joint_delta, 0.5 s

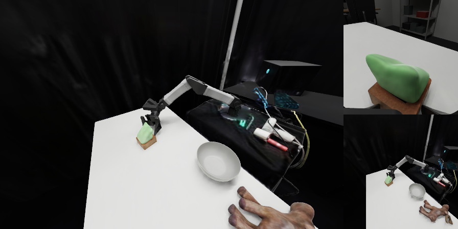R joints -32 156 118 -9 -71 -45, 567 -181 23, 69 68 -23, 70 -71 -1, 69. Camera 654 280 458, -41 -73 -55, -85 52 -5

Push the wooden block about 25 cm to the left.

R572496495490506494501
